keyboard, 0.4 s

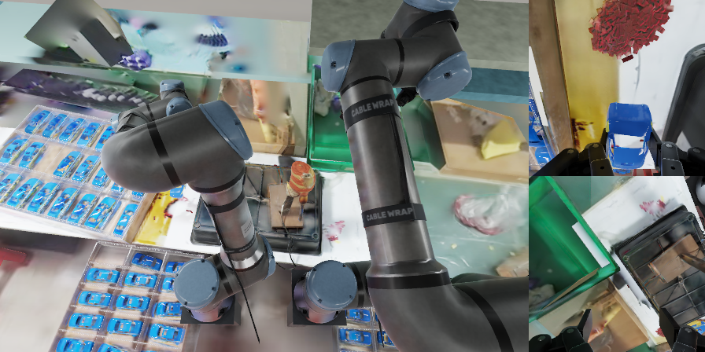R 225 552 529, -16 98 13, -63 0 -78, 76. L -304 895 547, -5 87 -49, 99 -1 -12, 46. Camera 966, 0 86 51, 100 0 0

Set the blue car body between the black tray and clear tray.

R> x1 L> f22 w1 x40
